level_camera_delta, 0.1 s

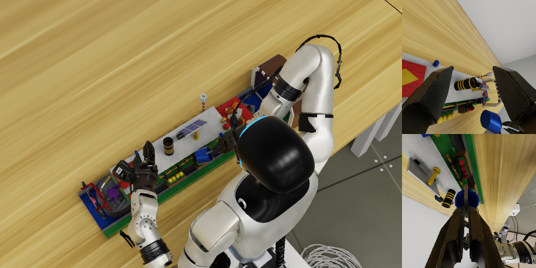R 42 1363 680, -61 79 2, 31 26 -91, 4. L -143 1352 669, -8 24 97, 50 -83 25, 52. Camera 1554, 0 88 47, 100 0 0

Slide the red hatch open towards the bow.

R527519486503496477496 L487508501481501513497
